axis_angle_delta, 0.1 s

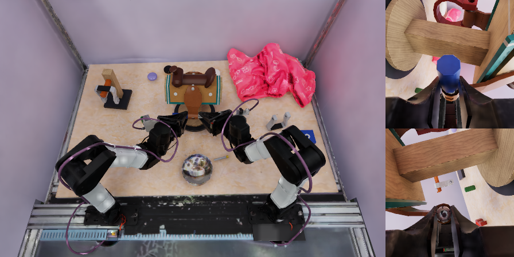R 358 -44 128, 81 55 -20, -26 2 -97, 20. L 357 32 128, 93 -25 -26, 27 -1 96, 22. Camera -161 -26 951, 49 2 -87, 0 -100 -3

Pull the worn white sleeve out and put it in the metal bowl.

right position: 0.0 0.0 0.0; gripper: 1.1
left position: 0.3 0.9 0.0; rotation: 0.90 -0.44 0.06 1.1; gripper: 0.8
